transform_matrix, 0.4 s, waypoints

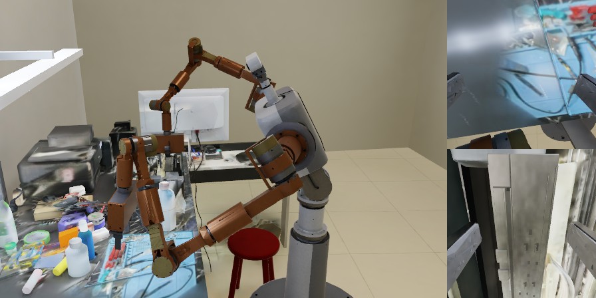R 647 -316 119, -1 10 -100, 99 16 1, 63. L 647 449 207, 11 -1 -99, -1 -100 1, 84. Base. Camera 311 1463 854, 4 -94 -34, -100 -4 0
right matrix: -0.157 0.987 -0.008 0.647 0.983 0.157 0.099 -0.316 0.099 0.008 -0.995 0.119; gripper: 0.063
left matrix: 0.994 -0.011 0.112 0.647 -0.010 -1.000 -0.012 0.449 0.112 0.010 -0.994 0.207; gripper: 0.084
base: 0.000 0.000 0.000

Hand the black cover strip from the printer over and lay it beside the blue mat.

right matrix: -0.147 0.989 -0.009 0.647 0.984 0.147 0.099 -0.316 0.099 0.006 -0.995 0.111; gripper: 0.058
left matrix: 0.994 -0.011 0.113 0.648 -0.010 -1.000 -0.013 0.449 0.113 0.012 -0.994 0.207
base: 0.000 0.000 -0.001
